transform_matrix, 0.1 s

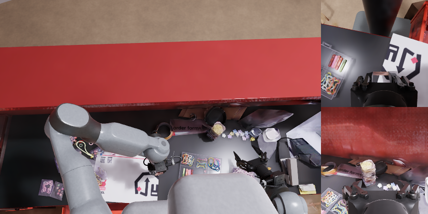R 295 -333 206, 78 21 -59, 26 -97 0, 89. L 226 44 64, -22 -5 -97, -22 98 0, 43. Camera 71 50 1271, 38 -2 -92, -4 -100 0
right matrix: 0.565 0.259 0.783 0.295 0.153 -0.966 0.209 -0.333 0.811 0.002 -0.585 0.206; gripper: 0.089
left matrix: -0.951 -0.220 -0.218 0.226 -0.215 0.976 -0.045 0.044 0.222 0.004 -0.975 0.064; gripper: 0.043

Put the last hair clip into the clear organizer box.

left matrix: -0.821 -0.535 -0.197 0.228 -0.521 0.845 -0.121 0.009 0.231 0.003 -0.973 0.063; gripper: 0.035
